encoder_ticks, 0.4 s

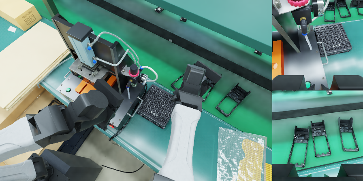R joints 11 126 111 -29 20 17, 566 -149 124, 73 -21 -65, -25 -97 2, 25. L joints -28 75 65 -37 -10 -11, 309 75 171, 67 -15 -73, -23 -97 0, 12. Camera 202 -94 745, 37 22 -90, 51 -86 0
2176,3477,3307,1719,2279,2239,25,1731,2905,2783,1631,1932,1925,12

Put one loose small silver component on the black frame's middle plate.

2220,3634,3407,1755,2323,2285,25,1731,2905,2783,1631,1932,1925,11
